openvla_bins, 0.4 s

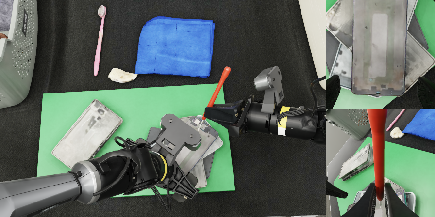R 101 3 823, -89 -14 42, 45 -33 83, 10. L 11 118 812, 23 13 96, 78 56 -26, 88. Camera 854, -3 -39 -92

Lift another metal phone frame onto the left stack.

126 133 131 128 128 128 0 127 132 136 130 128 129 212
